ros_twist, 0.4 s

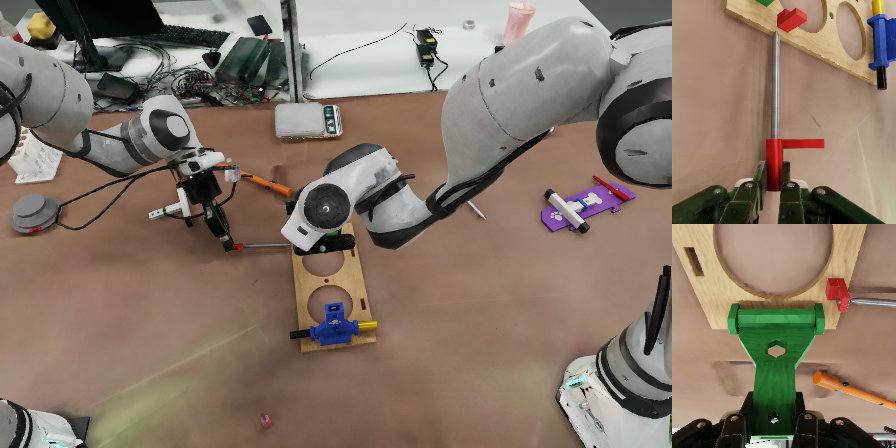R 443 -18 113, 66 1 -75, -4 100 -2, 34. L 411 196 32, -63 -31 -71, -73 -6 68, 15. Camera -202 3 857, 62 -6 -79, -10 -99 0

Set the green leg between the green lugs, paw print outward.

right_twist: {linear: {x: -0.004, y: -0.001, z: 0.001}, angular: {x: 0.00, y: -0.04, z: 0.01}}
right_gripper: {position: 0.000}
left_twist: {linear: {x: 0.000, y: 0.000, z: 0.000}, angular: {x: 0.00, y: 0.00, z: 0.00}}
left_gripper: {position: 0.000}
